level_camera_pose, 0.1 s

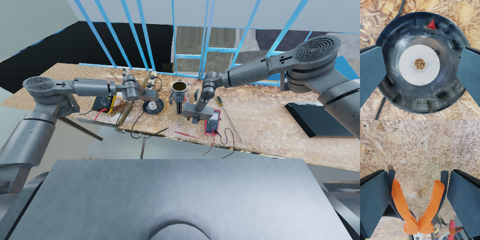R 82 545 346, -8 97 22, -98 -11 13, 56. L -209 541 500, 5 91 42, 99 1 -13, 70. Base. Head 0 58. Camera 625, 0 85 53, 100 0 0
R520636336492597522402489513056 L448635375505591542599501487070 B500500500 E500500

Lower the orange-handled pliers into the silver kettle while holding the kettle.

R519630342487595528407478530040
